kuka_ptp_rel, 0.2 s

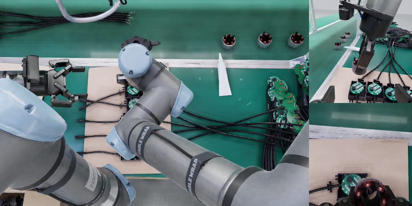R joints -39 -102 -120 -38 79 45, 470 66 90, 26 2 -97, 9 -100 0, 47. L joints -41 -103 -118 -111 42 156, 435 226 160, 17 -93 -32, -98 -20 5, 88. Camera 78 -7 973, 34 3 -94, 2 -100 -2

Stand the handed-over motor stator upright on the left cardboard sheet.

R: PTP_REL {A1 0.12, A2 0.02, A3 0.00, A4 -0.04, A5 -0.02, A6 0.12}
R: GRIP(7.5)
L: PTP_REL {A1 -3.14, A2 -2.01, A3 -2.55, A4 5.86, A5 -2.68, A6 -1.59}
